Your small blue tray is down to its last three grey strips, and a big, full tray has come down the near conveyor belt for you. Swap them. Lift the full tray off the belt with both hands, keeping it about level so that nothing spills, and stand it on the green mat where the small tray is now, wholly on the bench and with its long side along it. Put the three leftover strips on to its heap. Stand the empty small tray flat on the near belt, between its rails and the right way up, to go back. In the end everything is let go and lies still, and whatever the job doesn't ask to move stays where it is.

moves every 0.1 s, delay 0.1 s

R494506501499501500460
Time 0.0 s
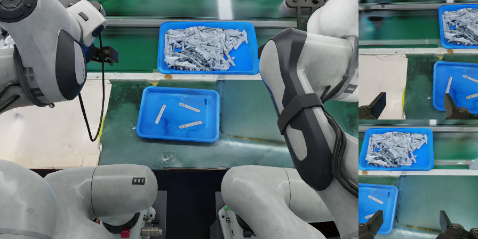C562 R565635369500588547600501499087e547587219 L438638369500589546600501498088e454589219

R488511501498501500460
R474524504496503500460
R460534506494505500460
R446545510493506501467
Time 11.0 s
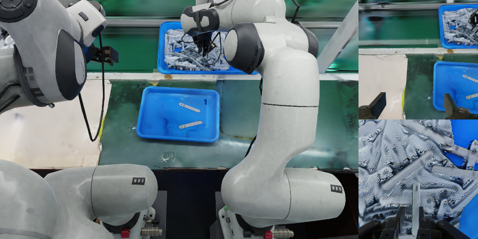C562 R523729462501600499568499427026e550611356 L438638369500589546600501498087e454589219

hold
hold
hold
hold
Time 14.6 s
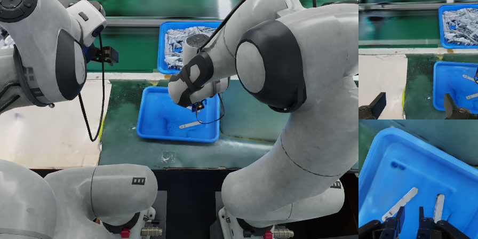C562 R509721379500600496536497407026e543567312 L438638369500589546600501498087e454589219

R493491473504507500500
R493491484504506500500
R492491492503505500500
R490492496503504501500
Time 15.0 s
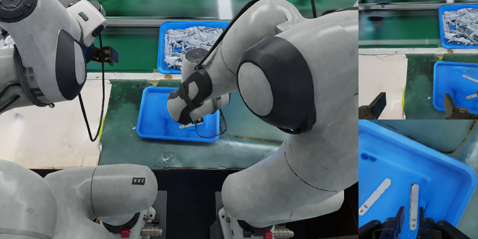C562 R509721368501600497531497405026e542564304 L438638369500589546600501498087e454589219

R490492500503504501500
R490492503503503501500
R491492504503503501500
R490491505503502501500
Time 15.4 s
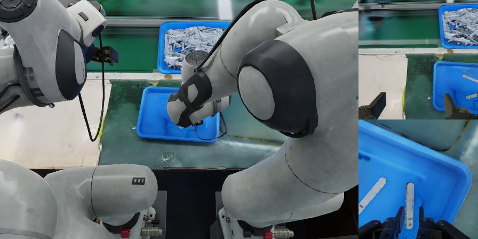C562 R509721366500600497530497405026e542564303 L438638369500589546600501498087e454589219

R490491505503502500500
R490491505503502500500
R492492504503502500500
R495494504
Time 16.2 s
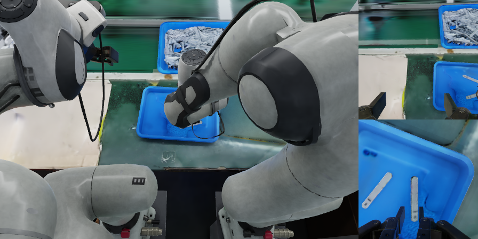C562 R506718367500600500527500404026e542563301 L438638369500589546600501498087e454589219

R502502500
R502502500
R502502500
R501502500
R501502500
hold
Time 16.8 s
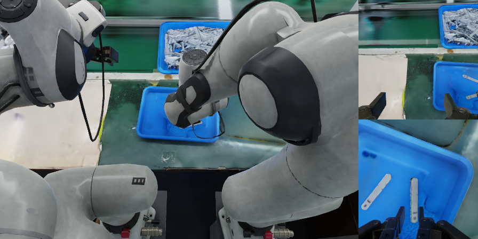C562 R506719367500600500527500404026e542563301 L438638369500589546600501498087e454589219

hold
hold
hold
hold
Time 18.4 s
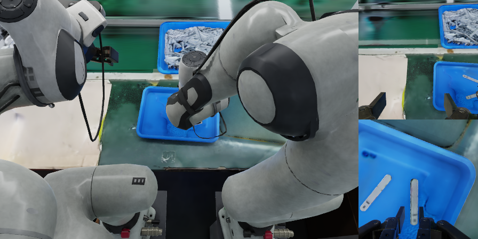C562 R507721367501600501528501404026e542564303 L438638369500589546600501498087e454589219

R499518499
R498515500
R497512501
R496509501
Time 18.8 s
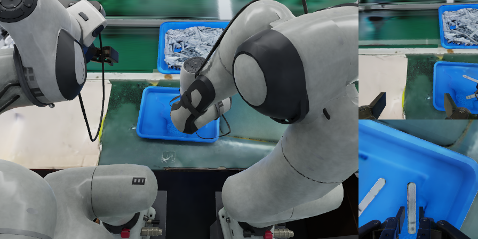C562 R508726367500600500526500404026e542566309 L438638369500589546600501498087e454589219

R496507501
R496506501
R497505501
R497504501
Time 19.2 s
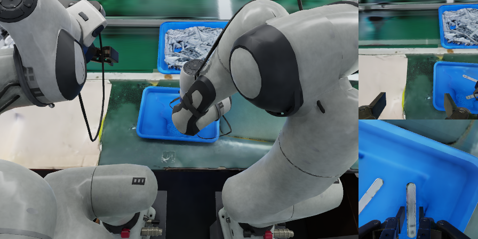C562 R507729367500600500526500404026e541567312 L438638369500589546600501498087e454589219

R498504501
R498504501
R498504501
R498505501
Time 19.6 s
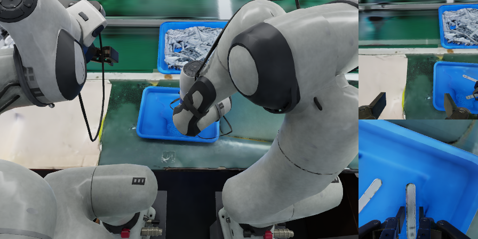C562 R507730367500600500526500404026e541568314 L438638369500589546600501498087e454589219

R497503501
R497503501
R497503501
R497503501
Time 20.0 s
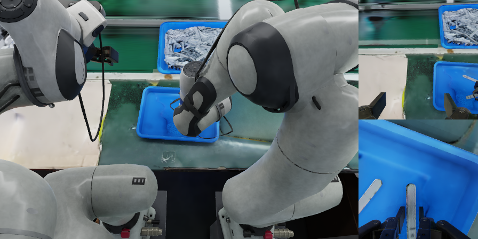C562 R507730367500600501526500404026e541568314 L438638369500589546600501498087e454589219

R497503501
R498503500
R498503500
R498503500
R498503500499501501474
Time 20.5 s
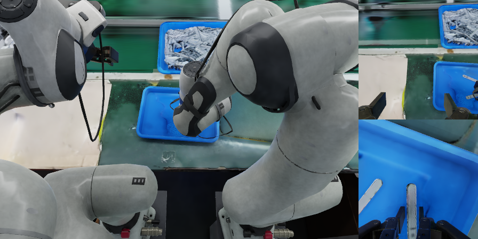C562 R507730367500600501526500404026e540568314 L438638369500589546600501498087e454589219

R498503500499501501474
R498503500499501501474
R499500498499501501486e500500500
R499500498499501501486
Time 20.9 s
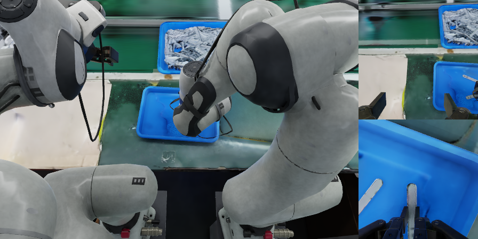C562 R507730367500600501526501404014e540568314 L438638369500589546600501498087e454589219

R499500498499501501486
R499500498
R499500498
R499500498
R499500498
R499500498
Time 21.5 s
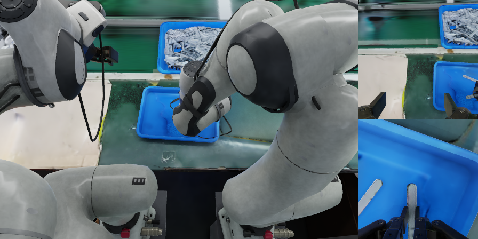C562 R507730367500600500524500403014e540568314 L438638369500589546600501498087e454589219

R499500498
R499500498
hold
R500488498
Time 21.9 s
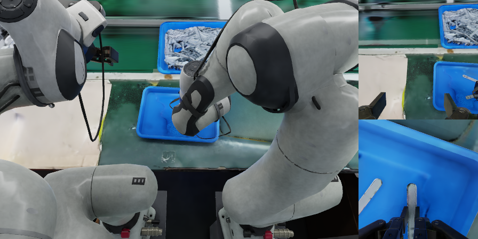C562 R507730367499600500525500403014e540568314 L438638369500589546600501498087e454589219

R501477499
R504457505
R508439512501499498490
R517440538502488497490
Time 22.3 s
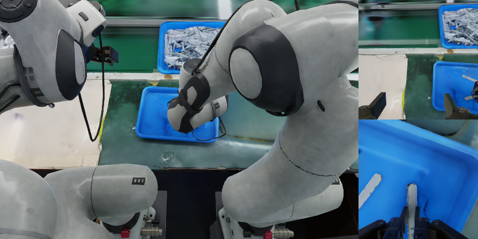C562 R505727366497600497525498403014e541567311 L438638369500589546600501498087e454589219

R524448558503478497490
R528467575503472498490
R529485584501470498490
R530498590500469498490
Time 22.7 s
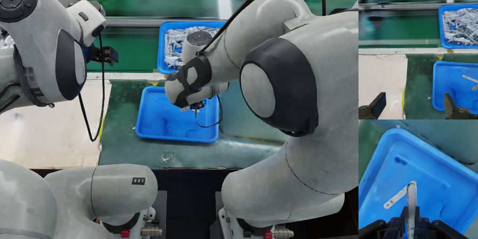C562 R509713382498600500546501411014e544564305 L438638369500589546600501498087e454589219

R528506593499469498490
R527509595499469498490
R527509595499469497490
R528507596500468496490
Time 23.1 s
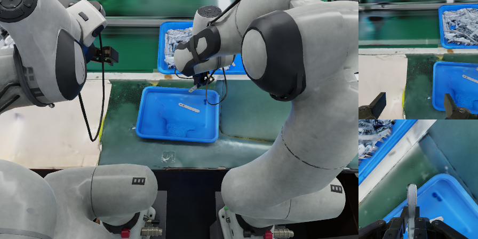C562 R515712407497600500573503431014e547571319 L438638369500589546600501498087e454589219

R528504596500468496490
R529502596500468496490
R531502596500468496490
R531506593501469496490e505560552
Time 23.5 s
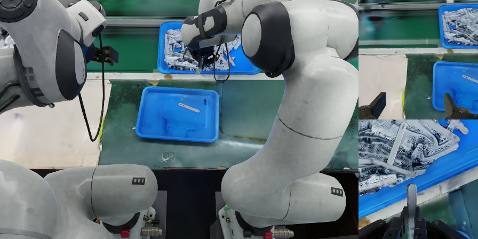C562 R520714433496600499591503460014e552583336 L438638369500589546600501498087e454589219

R530511589501469496490e502566551
R525521569501478495490
R521530551500486494490
R515530532500493493490
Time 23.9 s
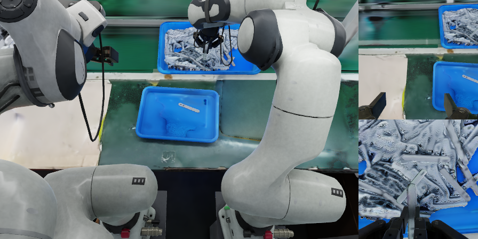C562 R526718455494600499599506487014e554598349 L438638369500589546600501498087e454589219

R512525519500497492490
R512515512501498492490
R513507509501499492490
R514500508502499492490
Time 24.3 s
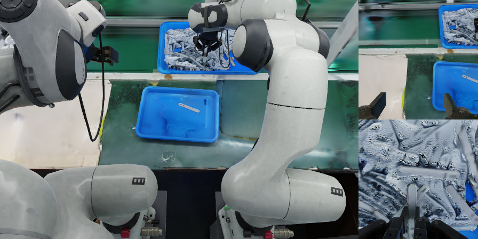C562 R525729459493600498599507490014e554608354 L438638369500589546600501498087e454589219

R515498508502499492490
R515496508502499492514
R514496508502499492512
R514496508502499492512
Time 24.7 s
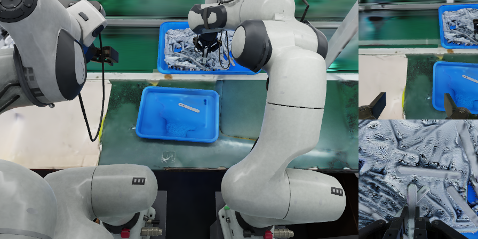C562 R526730459493600498599506490016e554609355 L438638369500589546600501498087e454589219

R514496508502499492507
R514496508502499492500
R514495508502499492500
R511496507502500494500
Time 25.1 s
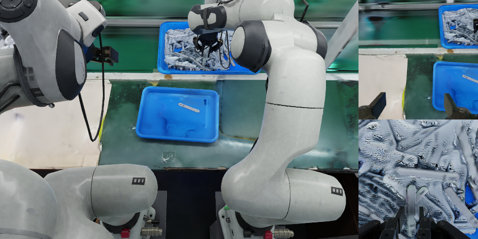C562 R527730460496600498600504492026e553610355 L438638369500589546600501498087e454589219

R507497504501501496500
R504498501
R502499499
R501499498
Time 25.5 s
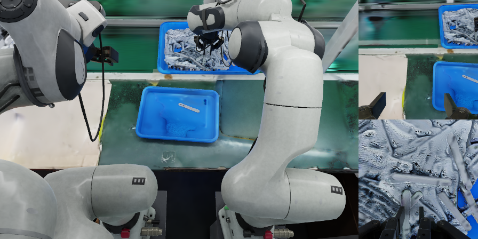C562 R529729462500600500600500492026e552610355 L438638369500589546600501498087e454589219

R501499498
hold
hold
hold
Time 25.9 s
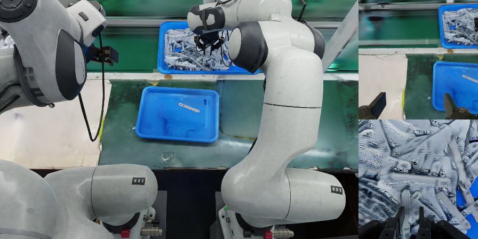C562 R529729461500600500600500491026e552609355 L438638369500589546600501498087e454589219

R500487499
R500475499
R496461487500495500500
R492450475500490500500
R483460448499478501500
R479474424499467501500
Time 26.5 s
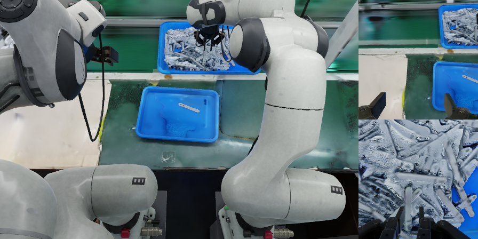C562 R528720461501600501600499495026e552604352 L438638369500589546600501498087e454589219

R477490406499461501500
R478500399500458501500
R479503396500457501500
R480502397500457501500
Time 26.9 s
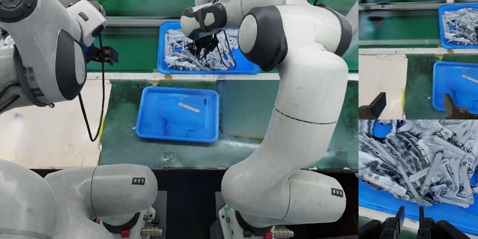C562 R519717439501600499595499531026e553589342 L438638369500589546600501498087e454589219

R481500399501457501500
R481499401502457501500
R484498409502460501500
R487498416502463501500
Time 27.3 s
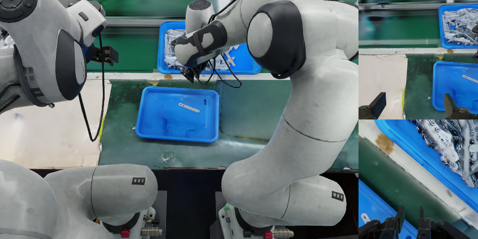C562 R510719412501600498574501567026e553578331 L438638369500589546600501498087e454589219

R493497434502470500500
R497496449503476500500e490478465
R501496465503483501500e492483472
R502496475503487501500
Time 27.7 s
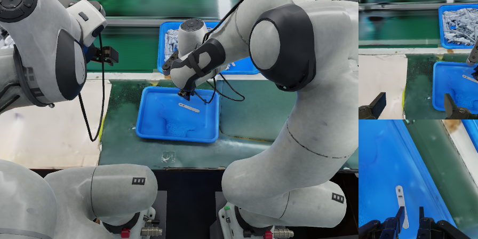C562 R506720393501600498552501586026e551572323 L438638369500589546600501498087e454589219

R501495481502491501500
R499495485502493502500
R498495489502495502500
R499495492502496502500
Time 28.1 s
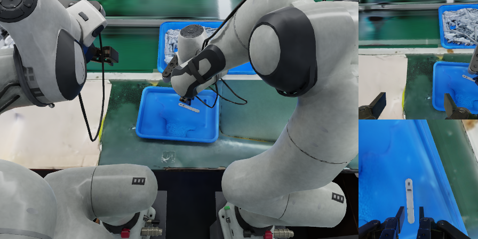C562 R506720388502600498545501589026e550571320 L438638369500589546600501498087e454589219

R499495493502497502500
R500494494502497502500
R500494494502497502500
R500494494502498502500
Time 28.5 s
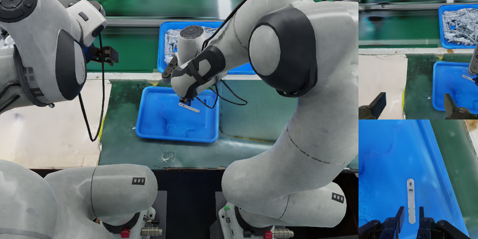C562 R506720388502600499544501590026e550570319 L438638369500589546600501498087e454589219

R500495494
R501495496
R501497498
hold
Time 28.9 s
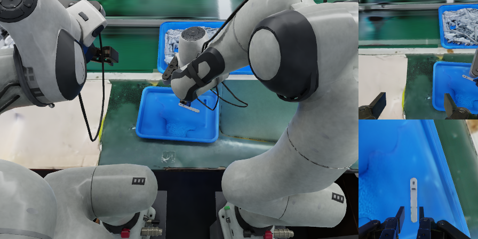C562 R506719387500600500542500591026e549569317 L438638369500589546600501498087e454589219

hold
R499502501
R499502501
R499502501
R499502501
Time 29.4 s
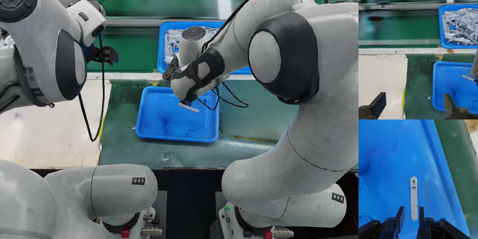C562 R506718386501600501542499591026e549568316 L438638369500589546600501498087e454589219

R499502501
R498502501
R498502501
R498502501
R498502501
R498502501
R498502501
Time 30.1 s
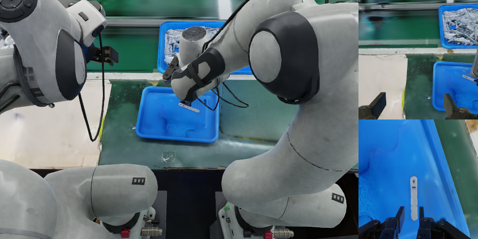C562 R506718386500600500542499591026e549569316 L438638369500589546600501498087e454589219

R499501502
R499500502
R500500502
hold
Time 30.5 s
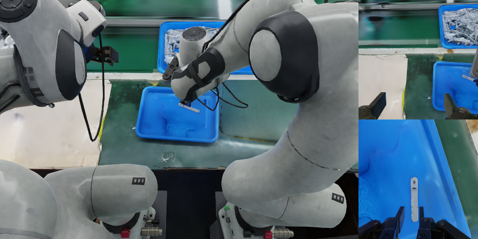C562 R506719386500600500542500591026e549569317 L438638369500589546600501498087e454589219

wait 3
R500507500
R500514500
R499519501
R500521502
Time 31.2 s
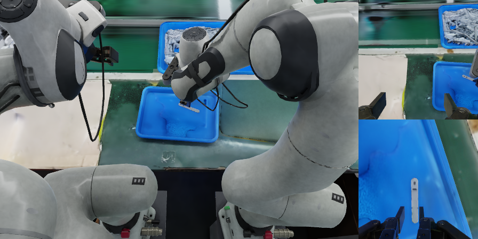C562 R506720386499600500542501591026e549570318 L438638369500589546600501498087e454589219

R499520503
R497518503
R497514502
R497511502501501498500
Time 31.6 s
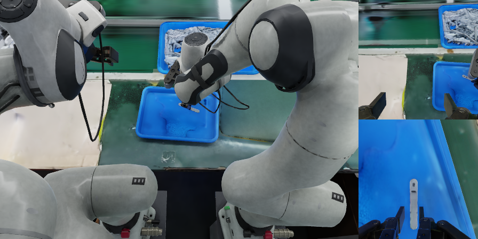C562 R506726386498600499541502591026e551572323 L438638369500589546600501498087e454589219

R499509502501501497500
R499507502502502497500
R500507502502502497500
R500506501502502498500
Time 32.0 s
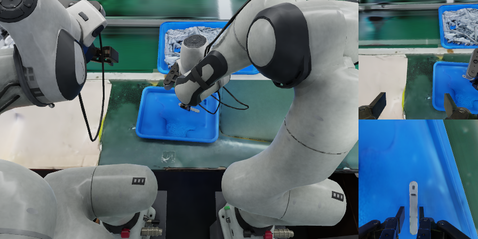C562 R506728386499600498541502591026e550574326 L438638369500589546600501498087e454589219

R500506501502501498500
R500507502502501498500
R500507502502501498500
R500507501502501498500
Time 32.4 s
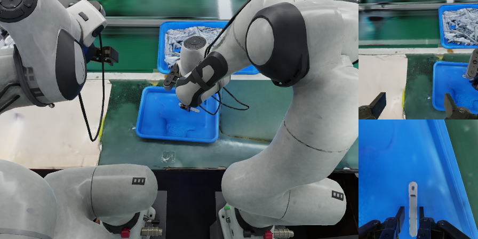C562 R506729386498600498541502591026e550575327 L438638369500589546600501498087e454589219

R499506501502501498500
R499504501502502498500
R499504501502502498500
R500504501501501498500
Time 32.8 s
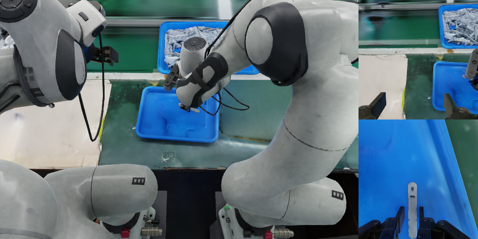C562 R506730387498600499541502591026e550575327 L438638369500589546600501498087e454589219

R500504500
R500504500
R500504500
R500503499
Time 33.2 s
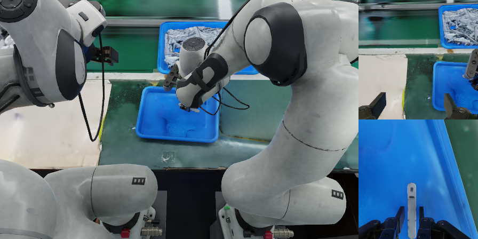C562 R506730387499600499541501591026e550575327 L438638369500589546600501498087e454589219

R500503499
R500503499
R500503499
R500503499500501499474
R500504499500501499474
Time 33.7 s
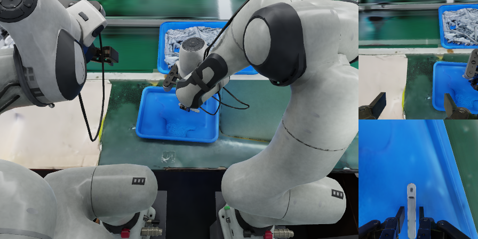C562 R505730387499600500541501591026e550575327 L438638369500589546600501498087e454589219

R500504499500501499474
R500504497500501499487
R500504496500501499488
R500504496500501500488
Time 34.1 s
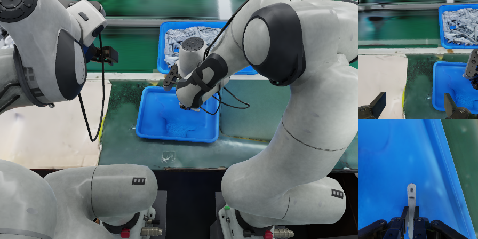C562 R506730388500600500542500591012e550575327 L438638369500589546600501498087e454589219

R500504496
R500504496
R500504496
R500504496
R500504496
R500504496
R500492496
R500481496
R502461500
R505442505
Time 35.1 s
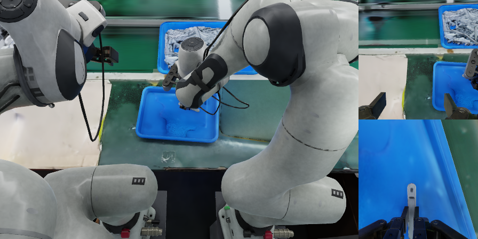C562 R505729388499600500542500591012e550575326 L438638369500589546600501498087e454589219

R519441527500505498490
R531449546500511497490
R538467561500515497490
R537485569498517500490
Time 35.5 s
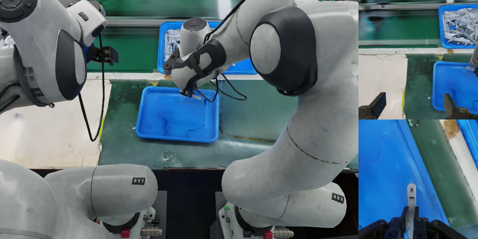C562 R508716397500600502548498588012e551571321 L438638369500589546600501498087e454589219

R535497574498518501490
R531505577497519502490
R528508580497519502490
R527507582497519501490
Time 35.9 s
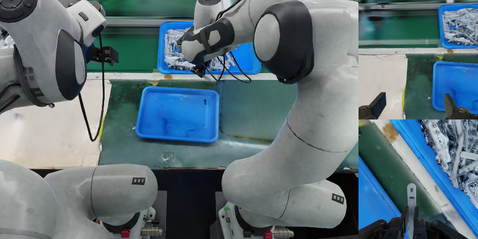C562 R520713419501600502563498578012e555576329 L438638369500589546600501498087e454589219

R527505584498519501490
R527503585498518500490
R525506580498518500490e496554544
R523510576499518500490e493559542
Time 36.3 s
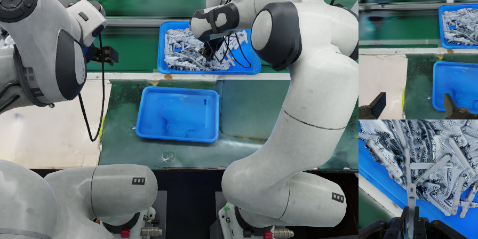C562 R530715443500600501577499564012e558589342 L438638369500589546600501498087e454589219

R513519557499513501490
R503525539498508502490
R496524521498505502490
R495519511498503502490
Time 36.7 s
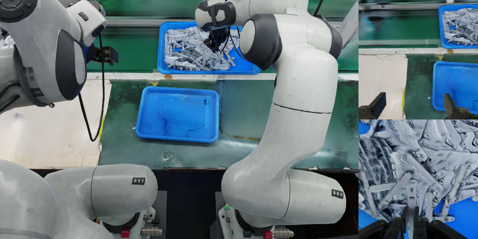C562 R537723459502600501583498555012e557604352 L438638369500589546600501498087e454589219

R495510506499502502490
R496502504
R497497504
R497494504
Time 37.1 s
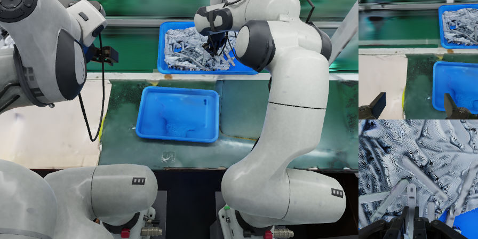C562 R536730460502600500584499554012e556610355 L438638369500589546600501498087e454589219

R497493504500501501526
R497493504500501501526
R497493503500501501526
R497492503500501502518
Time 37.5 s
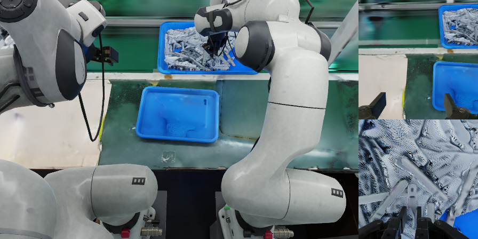C562 R536731461502600500584499554025e556611355 L438638369500589546600501498087e454589219

R497492503500501502506
R497491503
R497492502
R497494500
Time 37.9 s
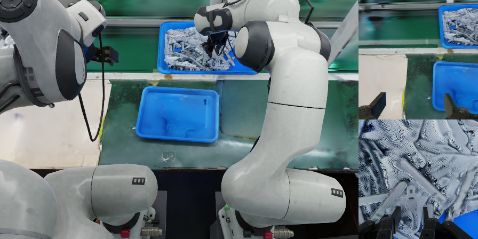C562 R536730462501600500584499554038e556611355 L438638369500589546600501498087e454589219

R497496498
R498497497
R498498497
R499498497
